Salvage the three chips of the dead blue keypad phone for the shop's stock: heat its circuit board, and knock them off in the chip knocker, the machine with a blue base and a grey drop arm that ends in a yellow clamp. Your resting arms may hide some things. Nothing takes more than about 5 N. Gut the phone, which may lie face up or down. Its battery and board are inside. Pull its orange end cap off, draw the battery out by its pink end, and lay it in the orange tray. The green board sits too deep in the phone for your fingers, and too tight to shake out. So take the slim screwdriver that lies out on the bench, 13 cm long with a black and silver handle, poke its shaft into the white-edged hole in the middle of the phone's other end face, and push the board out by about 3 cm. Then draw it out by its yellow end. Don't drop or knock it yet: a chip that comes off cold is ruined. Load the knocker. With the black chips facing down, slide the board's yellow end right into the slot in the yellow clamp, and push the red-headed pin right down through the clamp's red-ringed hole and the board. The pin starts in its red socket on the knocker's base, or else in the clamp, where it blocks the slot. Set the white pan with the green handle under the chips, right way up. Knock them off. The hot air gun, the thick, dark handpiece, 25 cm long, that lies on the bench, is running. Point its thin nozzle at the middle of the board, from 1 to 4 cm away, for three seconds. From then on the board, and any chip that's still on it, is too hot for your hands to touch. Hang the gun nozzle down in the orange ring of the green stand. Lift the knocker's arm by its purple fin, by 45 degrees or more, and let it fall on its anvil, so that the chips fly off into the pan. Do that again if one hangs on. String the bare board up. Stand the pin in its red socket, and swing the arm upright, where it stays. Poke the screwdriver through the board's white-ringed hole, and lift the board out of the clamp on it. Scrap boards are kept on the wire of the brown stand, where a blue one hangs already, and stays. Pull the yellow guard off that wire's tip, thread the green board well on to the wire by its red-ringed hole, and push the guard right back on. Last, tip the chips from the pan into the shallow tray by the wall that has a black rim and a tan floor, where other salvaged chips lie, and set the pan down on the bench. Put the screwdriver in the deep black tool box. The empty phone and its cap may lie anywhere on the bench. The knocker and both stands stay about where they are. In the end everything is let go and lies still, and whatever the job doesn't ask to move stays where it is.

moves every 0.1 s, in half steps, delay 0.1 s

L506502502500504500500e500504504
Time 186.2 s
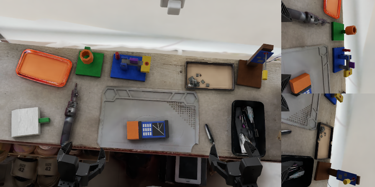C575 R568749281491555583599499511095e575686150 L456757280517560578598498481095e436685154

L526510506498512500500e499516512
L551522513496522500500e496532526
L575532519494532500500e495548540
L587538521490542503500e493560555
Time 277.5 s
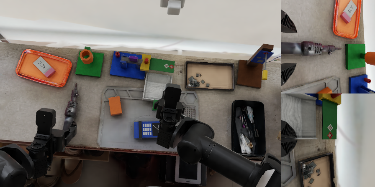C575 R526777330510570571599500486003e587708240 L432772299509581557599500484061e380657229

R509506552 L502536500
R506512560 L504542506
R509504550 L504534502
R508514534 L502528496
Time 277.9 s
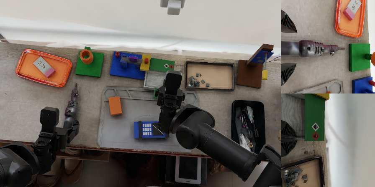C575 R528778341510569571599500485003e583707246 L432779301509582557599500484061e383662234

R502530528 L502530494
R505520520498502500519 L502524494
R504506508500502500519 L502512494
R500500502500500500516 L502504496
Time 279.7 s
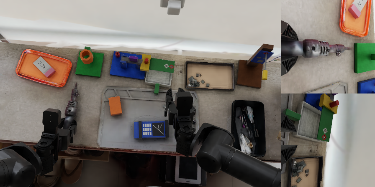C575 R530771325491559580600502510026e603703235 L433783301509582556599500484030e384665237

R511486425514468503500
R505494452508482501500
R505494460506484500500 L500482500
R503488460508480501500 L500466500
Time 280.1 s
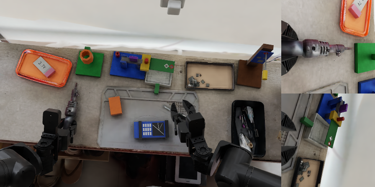C575 R532768314475551582596501528029e614698228 L433783300509582556599500484030e384664236

R511494457508482501500 L500460506
R504496468506488502500 L502470508
R501500482 L500476506
R498500494 L500476504
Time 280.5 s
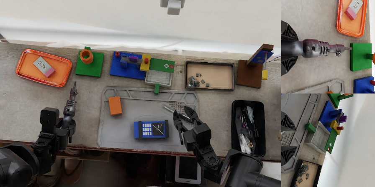C575 R534767308467547582593500538030e619695225 L433777300510582556599499484030e382661233

L500476506
L500480506
L500482504
L500482504
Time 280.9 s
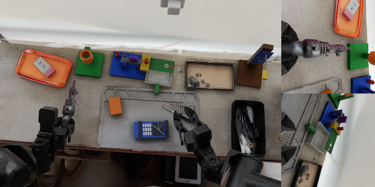C575 R534767308467547582593500538030e619695224 L433774300510582556599500484030e381659231

L500480504
L498486504
L500492504
L500496502
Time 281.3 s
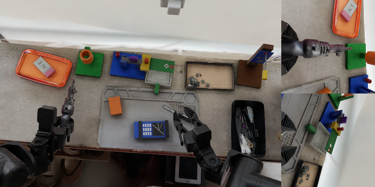C575 R534767307466547582592500538030e619695224 L433771300510582556599500484030e381658230

L500496502
L500496504
L500498504
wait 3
L527466522506512508490
L555434545513522513490
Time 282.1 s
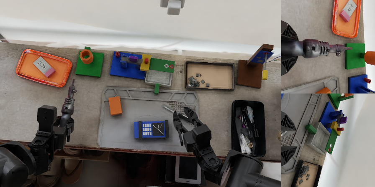C575 R533767307466547582592500538030e619695224 L433770301509582556598501483030e381657230

L576410561519526513490
L574412559517526515490
L576414557517528515490
L576412559519528515490
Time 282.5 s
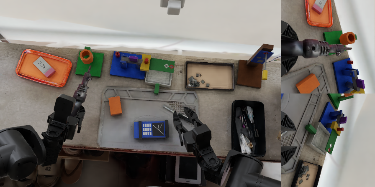C575 R533767307466547582592500538030e619695224 L446755311510577563593514467030e382656235

L574412557519528515490
L574412557517528515490
L572412558519526517490
L572412558519526515490
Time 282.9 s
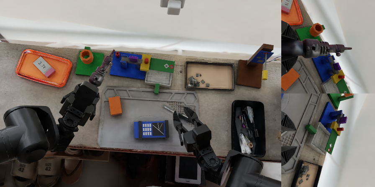C575 R533767307466547582592500538030e619695224 L460739322514571569583530452030e385654244

L546446533519548541490
L517478515520570571490
L502496502519576581490
L504496500519574581490
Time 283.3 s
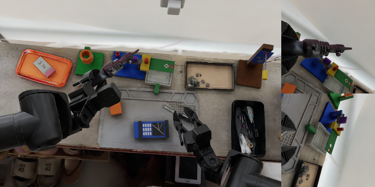C575 R533767307466547582592500538030e619695224 L467730328517568572542561433030e390650255

L502496498521574581490
L504500494519576581490
L496502494519576585490
L490502497519576585490
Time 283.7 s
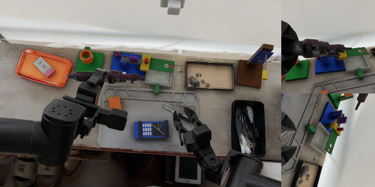C575 R533767307466547582592500538030e619695224 L469729328518567572465573441030e400638266

L484500499521574585490
L484500501521574585490
L513498515518552557490
L540494532514530529490
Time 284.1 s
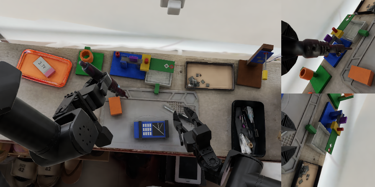C575 R533767307466547582592500538030e619695224 L469730327518567572411542484030e426616279

L554490537511522513490
L560494534511522511490
L560492536511522513490
L560492534511522513490e537504508
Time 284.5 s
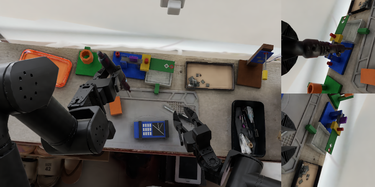C575 R533767307466547582592500538030e619695224 L480728334523563574405531502030e442613283

L560492532511522511490e526506506
L556494537511520511490
L558496532511520511490
L560494534511522511490e528506504
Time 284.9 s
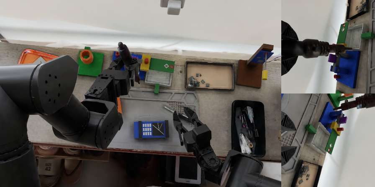C575 R533767307466547582592500538030e619695224 L492727340529560575404522519030e450613284

L562494536511524513490e520508503
L554492537511520511490
L554492533511518511490
L552496529509518509490
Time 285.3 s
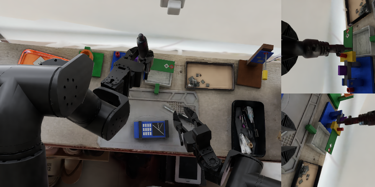C575 R533767307466547582592500538030e619695224 L504725347535558574407512535030e455614284

L544496527508516507490
L535496522506512508490e492514506
L525498514504508504490
L517502513504504502490
